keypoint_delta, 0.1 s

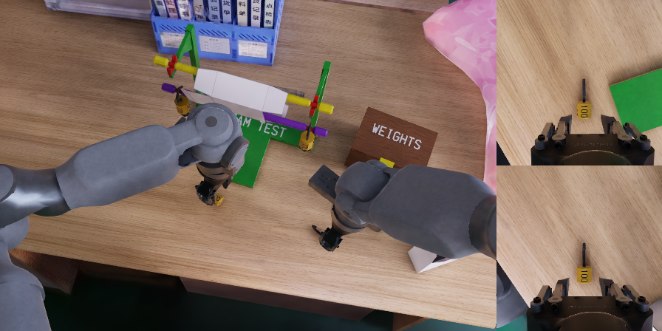R 176 1120 306, -3 100 3, 67 0 74, 43. L -65 1119 402, -3 100 2, 60 0 80, 44. Camera 1163, 0 92 39, 100 0 0

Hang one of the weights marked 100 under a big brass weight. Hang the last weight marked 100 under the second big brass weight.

R500500500498499497504499504 L496516500503500505498500498
